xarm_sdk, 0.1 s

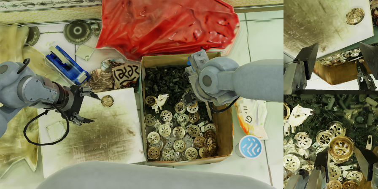R 369 -118 80, 2 9 -100, 48 -87 -7, 38. L 293 163 180, 4 -47 -88, 97 -18 14, 59. Camera 98 13 1178, 24 2 -97, 10 -100 0
right.set_servo_cartesian([368.9, -117.8, 79.7, -176.1, -3.6, 28.7])
right.set_gripper_position(316)
left.set_servo_cartesian([292.8, 163.5, 180.1, 170.8, 27.0, 75.2])
left.set_gripper_position(499)

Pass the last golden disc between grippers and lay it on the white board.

right.set_servo_cartesian([370.1, -112.0, 92.6, -175.9, -3.9, 29.2])
right.set_gripper_position(259)
left.set_servo_cartesian([292.8, 163.3, 180.1, 170.8, 27.0, 75.2])
left.set_gripper_position(501)
